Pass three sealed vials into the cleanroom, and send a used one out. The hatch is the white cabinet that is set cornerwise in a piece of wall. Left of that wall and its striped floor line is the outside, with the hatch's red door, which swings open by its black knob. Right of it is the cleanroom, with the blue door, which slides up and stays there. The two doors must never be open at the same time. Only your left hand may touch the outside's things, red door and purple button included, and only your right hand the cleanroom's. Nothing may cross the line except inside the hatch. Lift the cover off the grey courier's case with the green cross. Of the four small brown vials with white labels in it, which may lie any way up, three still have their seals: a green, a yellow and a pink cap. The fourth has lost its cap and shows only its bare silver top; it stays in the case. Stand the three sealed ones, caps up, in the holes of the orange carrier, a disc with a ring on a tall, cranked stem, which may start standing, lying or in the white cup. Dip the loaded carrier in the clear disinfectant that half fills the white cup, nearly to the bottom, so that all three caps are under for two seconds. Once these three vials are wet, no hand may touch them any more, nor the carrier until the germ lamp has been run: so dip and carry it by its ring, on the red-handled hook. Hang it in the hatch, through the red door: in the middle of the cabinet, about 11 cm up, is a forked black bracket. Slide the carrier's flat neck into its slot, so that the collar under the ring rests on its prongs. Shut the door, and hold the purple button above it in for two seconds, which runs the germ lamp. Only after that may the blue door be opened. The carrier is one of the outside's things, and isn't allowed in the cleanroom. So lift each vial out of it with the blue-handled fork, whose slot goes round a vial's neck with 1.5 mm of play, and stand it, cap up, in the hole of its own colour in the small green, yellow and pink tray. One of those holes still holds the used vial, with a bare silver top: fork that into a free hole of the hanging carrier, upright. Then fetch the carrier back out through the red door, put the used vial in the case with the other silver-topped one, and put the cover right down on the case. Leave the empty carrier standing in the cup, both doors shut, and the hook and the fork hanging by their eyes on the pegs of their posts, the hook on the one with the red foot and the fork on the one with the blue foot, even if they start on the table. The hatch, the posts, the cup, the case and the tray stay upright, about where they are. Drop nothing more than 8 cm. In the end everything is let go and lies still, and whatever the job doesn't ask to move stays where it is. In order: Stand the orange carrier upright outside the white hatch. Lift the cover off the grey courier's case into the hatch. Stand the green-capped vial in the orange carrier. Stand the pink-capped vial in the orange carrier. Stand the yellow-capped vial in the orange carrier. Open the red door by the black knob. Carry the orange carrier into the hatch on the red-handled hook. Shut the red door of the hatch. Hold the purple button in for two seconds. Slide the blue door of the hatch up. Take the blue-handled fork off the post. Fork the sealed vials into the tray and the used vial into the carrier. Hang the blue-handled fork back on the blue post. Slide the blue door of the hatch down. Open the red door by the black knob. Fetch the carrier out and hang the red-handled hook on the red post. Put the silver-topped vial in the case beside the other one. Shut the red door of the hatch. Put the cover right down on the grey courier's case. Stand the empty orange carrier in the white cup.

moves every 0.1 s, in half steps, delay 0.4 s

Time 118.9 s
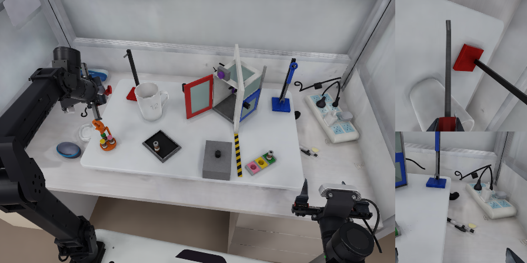C551 R580656326520512597596480482088 L424636398510579561479442579012

L487496464509538529490
L489500461509538529490
L489500463512540530490
L489498463512540530490
L489496463510538531490
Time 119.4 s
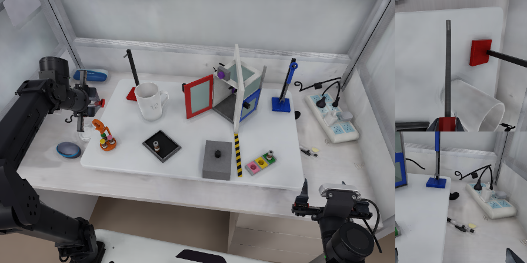C551 R580656326520512597596480482088 L421635388510577563514436576012

L491498463509538529490
L491500461509538529490
L489500461512538530490
L489498463512538530490
L489496463512538530490
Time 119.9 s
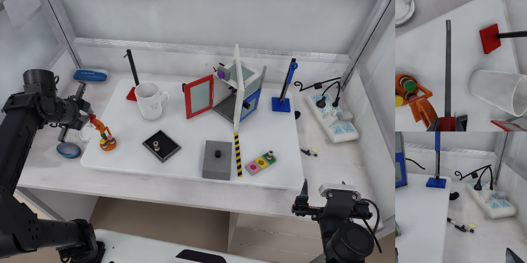C551 R580656326520512597596480482088 L418636376511575565547438563012

L491498463512538530490
L491498463512538530490
L491498463512538530490
L491498463512538530490
L493500463512540530490
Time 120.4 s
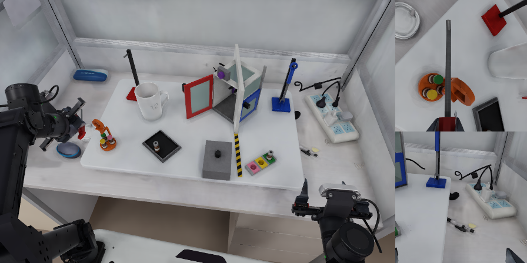C551 R580656326520512597596480482088 L415636365512573568574448542012

L494502465511540528490
L494504467513540528490
L495506472514540530490
L497508474514538530490
L498512480514538530490
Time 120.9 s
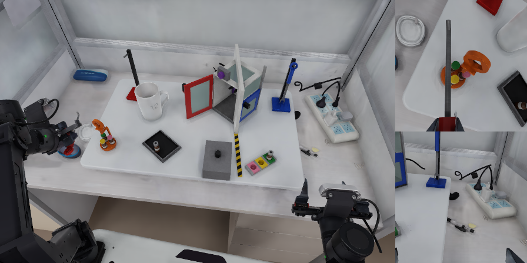C551 R580656326520512597596480482088 L412637355513570570591463520012

L499516484514538530490
L501522494515536528490
L502522500515532526490
L501516506514526522490
L500510510513522518490
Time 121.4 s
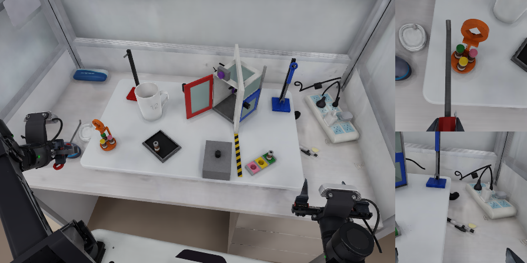C551 R580656326520512597596480482088 L410641347516568572599485493012

L500508510510518512490
L501508508510516510490
L501508508510514510490
L502508510510514510490
L500504510510512510490
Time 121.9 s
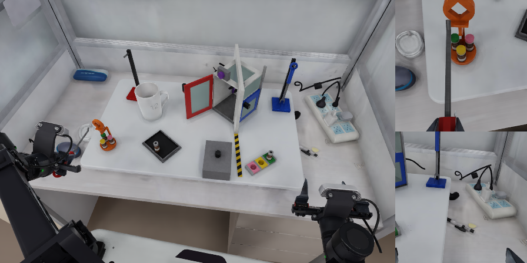C551 R580656326520512597596480482088 L409648345518566573597503474012

L499498508507510505490
L501492508506506501490
L503492508506504499490
L503490508506504499490
L501492508504504499490
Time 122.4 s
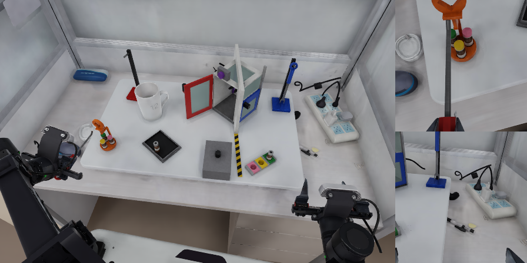C551 R580656326520512597596480482088 L409652345518565574594511467012

L501494506
L501494504
L500496502
hold
hold
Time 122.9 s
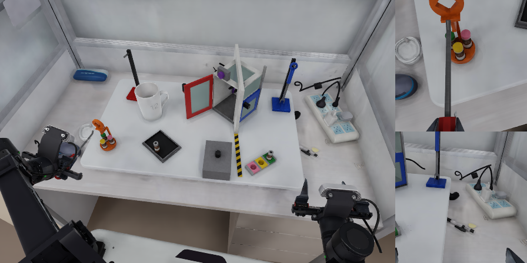C551 R580656326520512597596480482088 L409651346519564574593511466012

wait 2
L503500514
L507500525500504500490
L506500531
L504502532
L506502533
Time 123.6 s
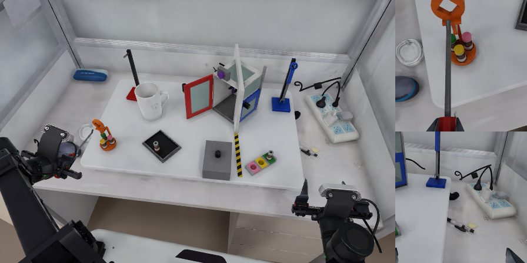C551 R580656326520512597596480482088 L409651347521563575593512464012

L506500531498494502490
L500500522498494502490
L494492509498494502490
L492486501
L496484499
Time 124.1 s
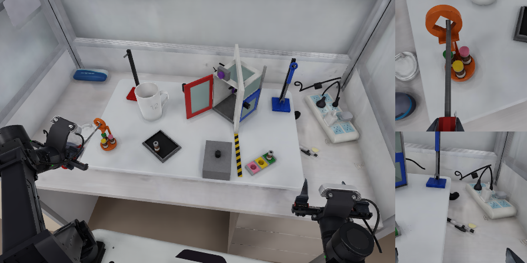C551 R580656326520512597596480482088 L413651354523563574591512461012

L497488496
L497486496
L498482498
L498488500
L498494500
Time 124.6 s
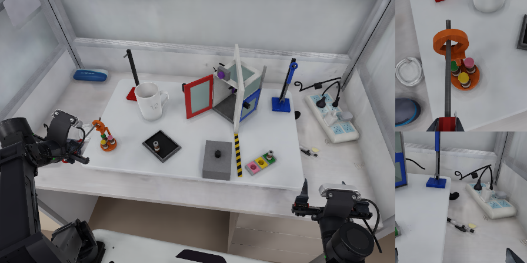C551 R580656326520512597596480482088 L412648356521563574592513462012

hold
hold
hold
L496498501
hold
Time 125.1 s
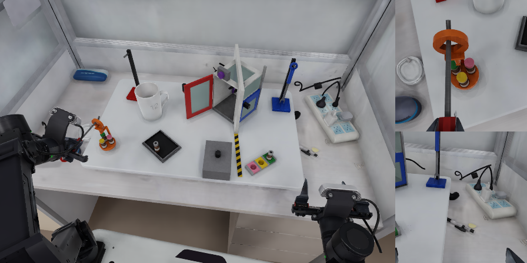C551 R580656326520512597596480482088 L412645355521564574592513463012

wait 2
L513468518500502500490
L527436534500504500490
L536418542502506500490
L535424538500504498490
L533428537497504496490
L531428537498504498490
L535430538498504498490
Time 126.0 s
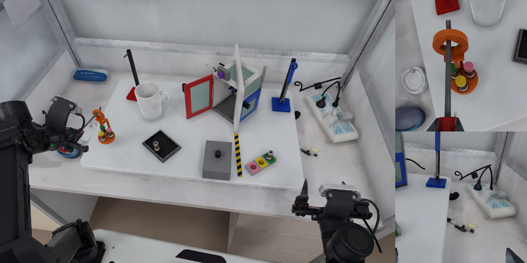C551 R580656326520512597596480482088 L415637360522564574591514461012

L538432542498504500490
L539450546498504500490
L539466548498504500490
L530480539
L532490543500502500490
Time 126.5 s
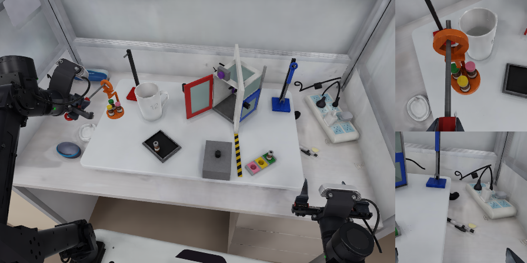C551 R580656326520512597596480482088 L424618370527563572589513456012

L535498546
L533500549502502500490
L518496531
L513494526
L515494526
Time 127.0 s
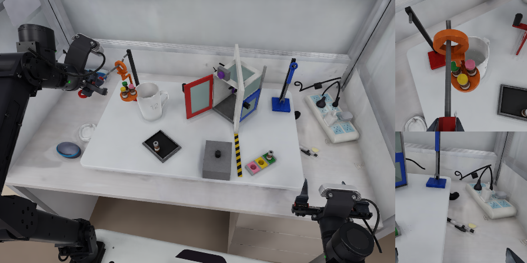C551 R580656326520512597596480482088 L434611381530565570587512451012

L515498528504500501490
L513498524
L510496521
L508494519
L505494517504500501490
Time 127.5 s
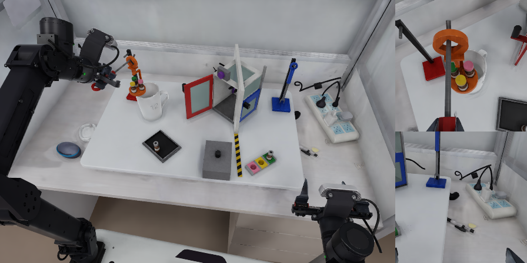C551 R580656326520512597596480482088 L439612388532565569586511450012

L507494517
L507496517
L504494513
L499494508
L499492504
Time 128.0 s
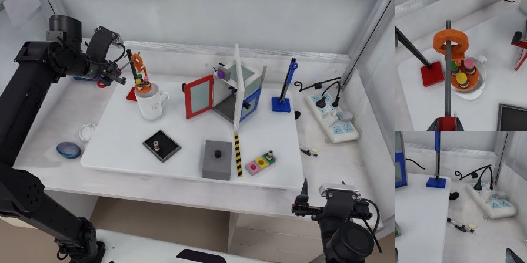C551 R580656326520512597596480482088 L442613392532565569585511449012

L499492504
L499494504
L497494505
L499494504
L500496502
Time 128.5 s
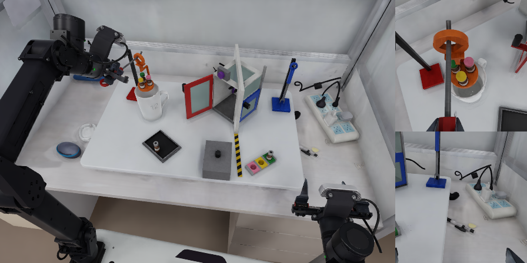C551 R580656326520512597596480482088 L443613393532565569585511449012

hold
hold
hold
hold
hold
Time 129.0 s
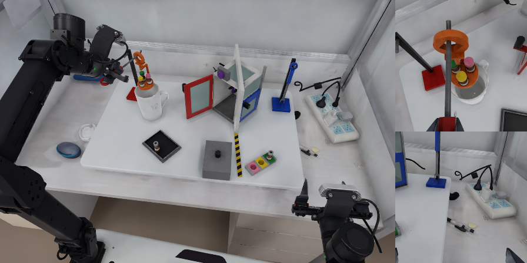C551 R580656326520512597596480482088 L443613394532564570586513450012

hold
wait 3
L500520500
L502540500500502498490
L502558500
L502562502
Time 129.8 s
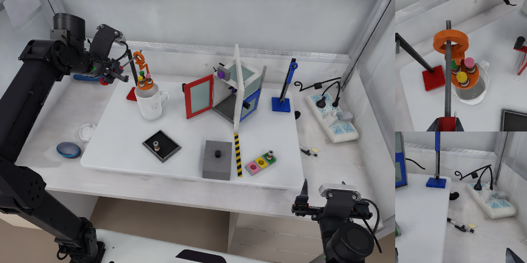C551 R580656326520512597596480482088 L443613394532564570586513450012

L503560504
L503558506
L501556506
L501550506
L503534504
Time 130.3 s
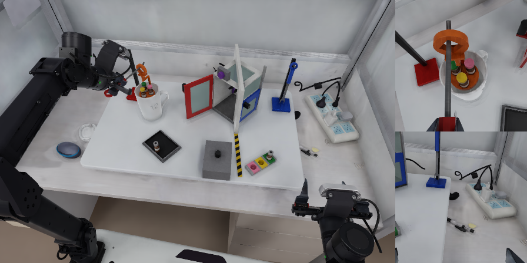C551 R580656326520512597596480482088 L443625393532565569585512449012

L503526504
L502524502
L502524502
L502520502
L502510502
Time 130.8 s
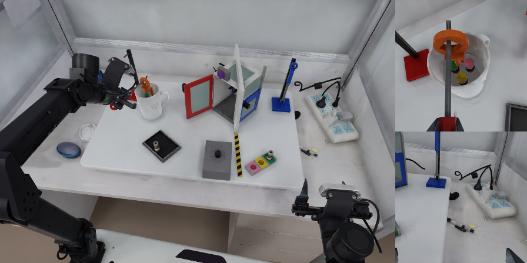C551 R580656326520512597596480482088 L443637393532564569585512450012

L500512500
L502516500
L502520500
L502518502
L502514502
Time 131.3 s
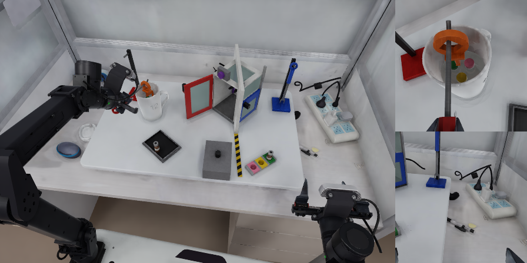C551 R580656326520512597596480482088 L443641394532564570585513450012

L500510500
L502506500
L502506500
L502506500
L500506500
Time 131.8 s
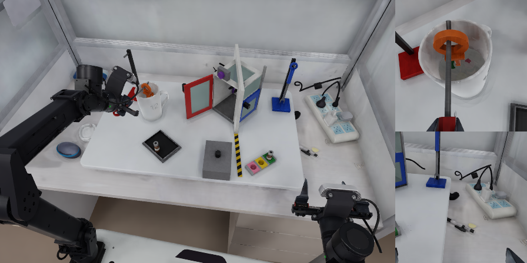C551 R580656326520512597596480482088 L443644394532563570585513450012

L500504500
hold
hold
hold
hold
hold
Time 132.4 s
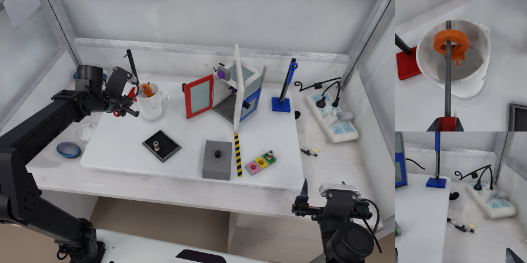C551 R580656326520512597596480482088 L443644393533563570585512449012

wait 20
L500470498
L500440498
L500416500
L500414498
L499418494
L499422492
L499426492
L501426492
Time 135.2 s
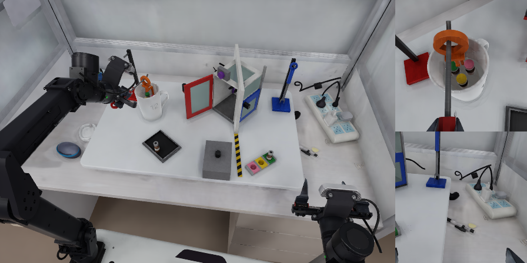C551 R580656326520512597596480482088 L443631394533563570585512449012

L514452467500502500490
L526478440500504500490
L521494447
L521496449500502500490
L524504443500502500490
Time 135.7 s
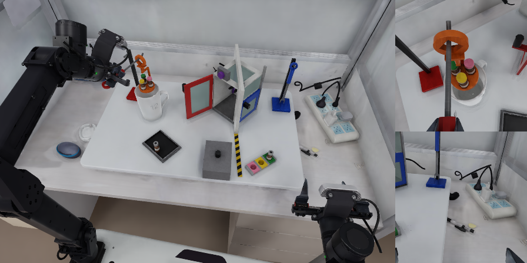C551 R580656326520512597596480482088 L443614393533563570585512449012

L523500447500504500490
L526500451500502500490
L533508447500502502490
L528508454
L537512471502502500490
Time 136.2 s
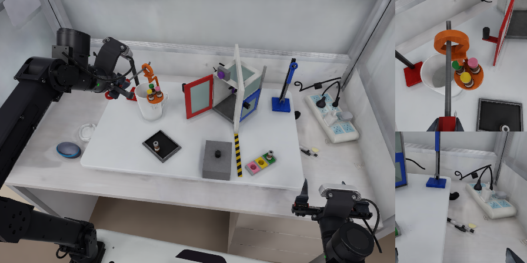C551 R580656326520512597596480482088 L450613379537563568582512444012

L551522480502504500490
L545518488
L542516509504500499490
L549520524506500499490
L545522524
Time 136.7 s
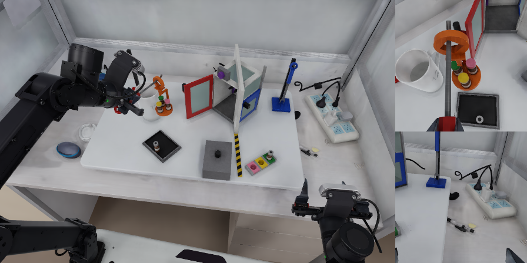C551 R580656326520512597596480482088 L459616368541564565579512439012

L545524526504500497490
L551522533506502497490
L546522530
L544522531504500499490
L551522533506502499490
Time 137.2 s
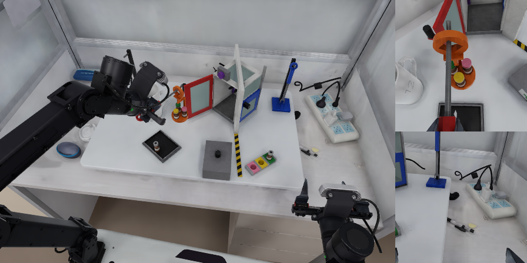C551 R580656326520512597596480482088 L471623369543565563576512436012

L544518531
L546516530506500497490
L553518535506502497490
L549514532506502497490
L542508529506500497490
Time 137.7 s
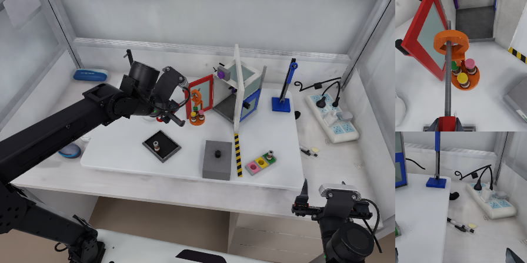C551 R580656326520512597596480482088 L484633375546565560572512432012

L540500529508500497490
L536500530506500497490
L529500523
L522492522506498497490
L518486521506496497490
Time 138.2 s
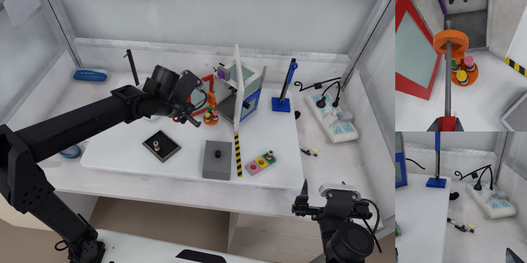C551 R580656326520512597596480482088 L494639380548565559570511430012

L514484522506496497490
L514486520506496499490
L511488518
L511490516
L511490516
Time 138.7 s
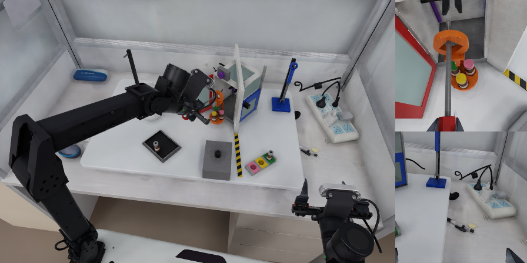C551 R580656326520512597596480482088 L499641384549565558569511429012

L506490513
L501490508
L499488506
L499488506
L499488506
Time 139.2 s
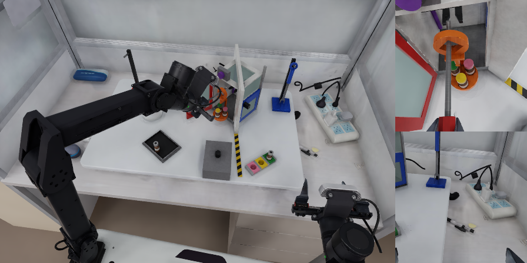C551 R580656326520512597596480482088 L502641387549564559569512429012

L499490506
L499492504
L500496502
L500496500
L502496500
hold
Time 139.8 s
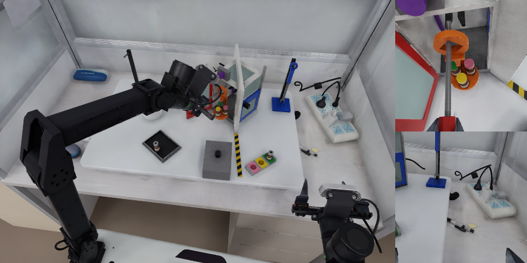C551 R580656326520512597596480482088 L502640387549564560570512430012

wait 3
L510498512
L518498521
L520504521
L512506510
L509506504
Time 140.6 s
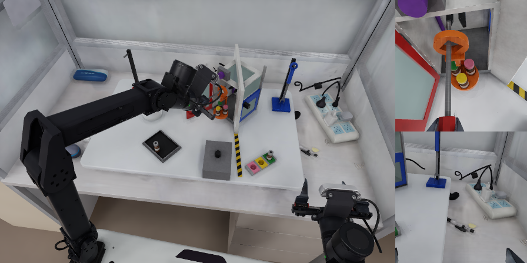C551 R580656326520512597596480482088 L503639388549563561570513430012

L509506506
L510508508
L510508508
L510508508
L510508508
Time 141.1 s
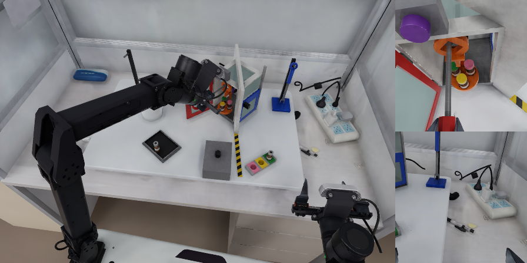C551 R580656326520512597596480482088 L507638392549562561571513430012

L507508503
L502508500
L500508498
L498508498
L497510496
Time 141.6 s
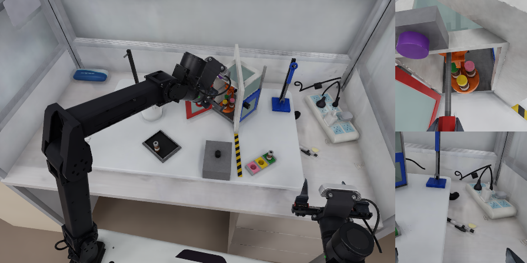C551 R580656326520512597596480482088 L509638394549562561571513430012

L499510496
L500508498
L500506498
hold
hold
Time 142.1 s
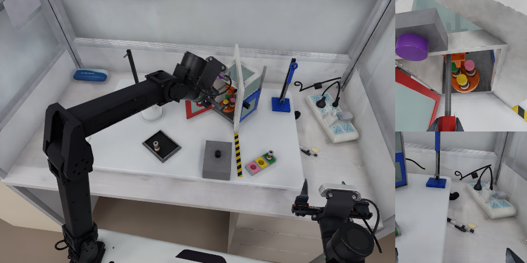C551 R580656326520512597596480482088 L509639394549562561571513430012

hold
L507500505502502498490
L512500512503502495490
L519498517503502495490
L522494520
L522490520
L520494519
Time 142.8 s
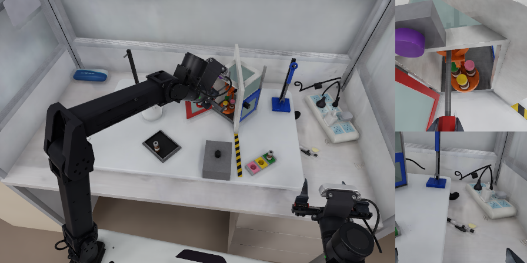C551 R580656326520512597596480482088 L510640394549563560570513430012

L519496517
L519498517
L512498508
L504500501
L502506500
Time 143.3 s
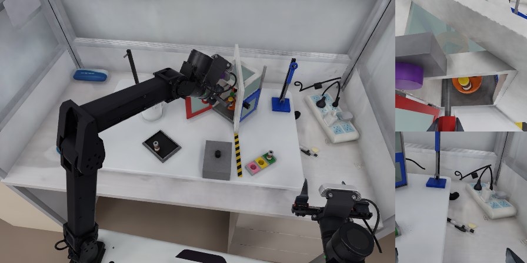C551 R580656326520512597596480482088 L515639400550561561570512430012

L502512500
L502518502
L502518502
L502518502
L500524500
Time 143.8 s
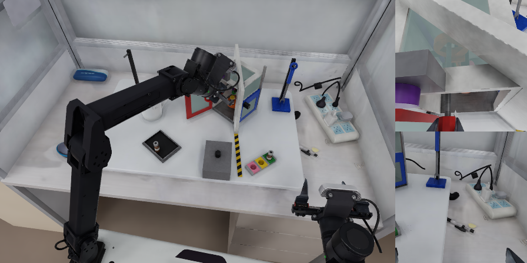C551 R580656326520512597596480482088 L516640401550562561570512430012

L498518498
L498512498
L490510490
L480508481
L471504473
